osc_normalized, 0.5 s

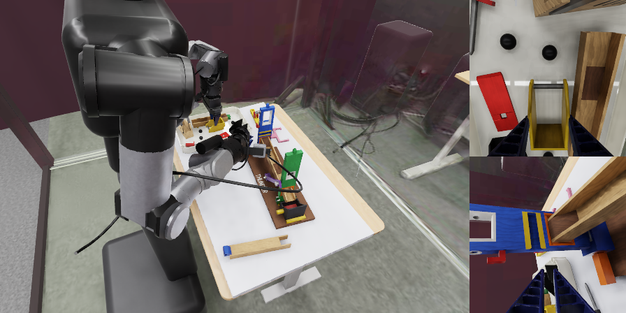R 329 71 124, 78 51 -37, -19 -38 -91, 12. L 256 310 54, -7 0 -100, -3 100 0, 43. Camera -19 -605 821, 26 64 -72, 92 -38 0

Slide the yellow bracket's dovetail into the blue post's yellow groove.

[-0.031, -0.073, 0.004, -0.039, -0.017, 0.012, 0.77, 0.004, -0.012, 0.009, 0.003, -0.003, -0.001, 1.00]
